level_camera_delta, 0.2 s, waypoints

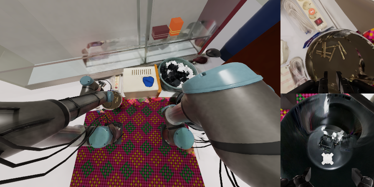R 582 653 151, 0 100 -1, 10 1 100, 87. L -372 768 284, 0 100 0, 85 0 -53, 22. Camera 747, -1 93 38, 100 1 0

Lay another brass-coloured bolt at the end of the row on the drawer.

R500501500500500501501 L488510470500504500501
